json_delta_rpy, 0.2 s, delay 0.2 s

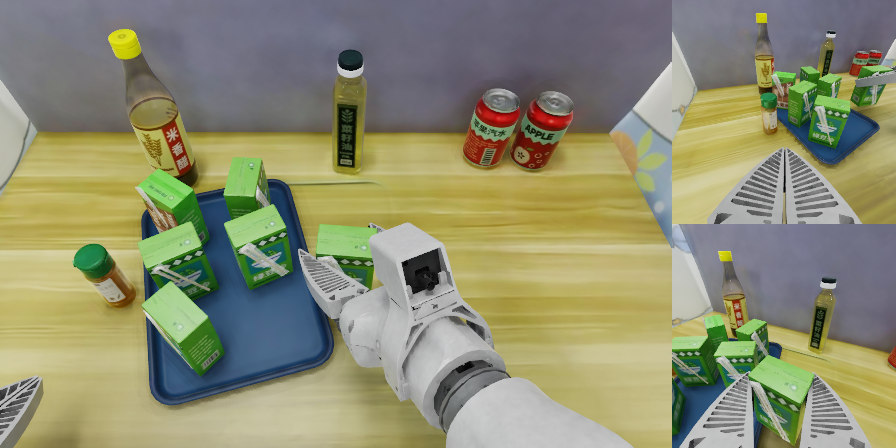R 495 117 103, 80 36 -48, 41 -91 -1, 77. L 334 414 95, 80 -28 -53, -33 -94 0, 0. Camera 208 121 556, 58 0 -82, 1 -100 0

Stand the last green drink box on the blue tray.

{"right": {"position": {"x": -13.1, "y": 25.1, "z": -7.5}, "rotation": {"roll": 0.0, "pitch": 0.1, "yaw": 2.7}, "grip": 0.58}}
